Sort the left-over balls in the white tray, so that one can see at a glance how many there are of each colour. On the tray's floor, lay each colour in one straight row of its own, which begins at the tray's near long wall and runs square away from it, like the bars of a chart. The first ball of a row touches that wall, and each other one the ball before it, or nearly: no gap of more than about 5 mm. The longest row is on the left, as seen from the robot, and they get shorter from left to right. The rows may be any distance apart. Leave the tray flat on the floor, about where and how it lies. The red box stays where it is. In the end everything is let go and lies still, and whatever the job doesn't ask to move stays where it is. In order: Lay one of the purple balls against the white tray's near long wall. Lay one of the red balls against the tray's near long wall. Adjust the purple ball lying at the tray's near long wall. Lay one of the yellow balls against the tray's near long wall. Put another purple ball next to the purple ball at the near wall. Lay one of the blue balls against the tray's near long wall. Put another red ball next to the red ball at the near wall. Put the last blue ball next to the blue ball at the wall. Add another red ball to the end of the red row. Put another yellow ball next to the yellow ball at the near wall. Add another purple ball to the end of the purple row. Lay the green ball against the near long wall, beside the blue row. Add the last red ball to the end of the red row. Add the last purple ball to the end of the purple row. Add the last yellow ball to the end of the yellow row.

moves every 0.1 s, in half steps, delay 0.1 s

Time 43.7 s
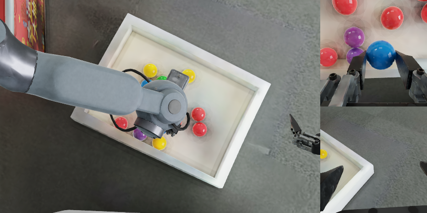C578 R578739302483558580598500521102e596648164 L494773295499600500589501454038e418651306

L553508437
L531504461e512542479
L531512463e510550473
L536520457
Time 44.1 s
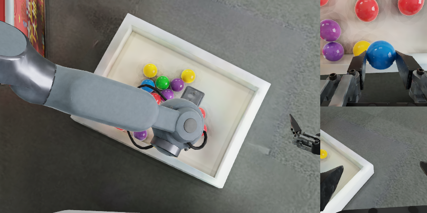C578 R578739302483558580598500521102e596648164 L502775287499600501589501454038e424657304

L531514459
L511524485
L500536498e494538472
L496538494e489544467
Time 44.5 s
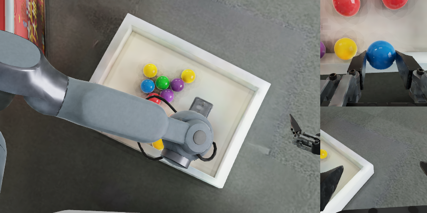C578 R578739302483558580598500521102e596648164 L506779282500600501589500454038e427663300

L497530490
L500522496
L500518496
L499516494e492524479
